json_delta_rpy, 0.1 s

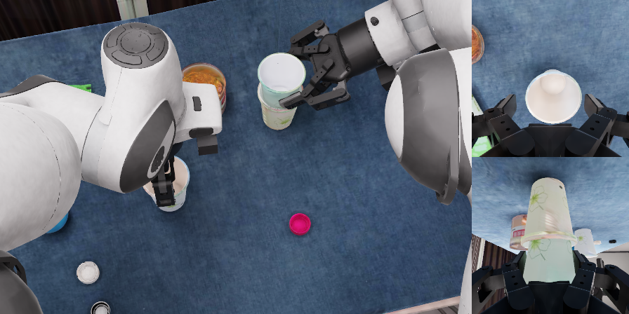R 563 -192 108, 0 87 -50, -100 1 1, 58. L 460 15 92, 0 0 -100, -100 7 0, 85. Camera 22 -1 1038, 42 -9 -90, -21 -98 0

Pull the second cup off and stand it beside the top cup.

{"left": {"position": {"x": 0.8, "y": -2.2, "z": 7.9}}}
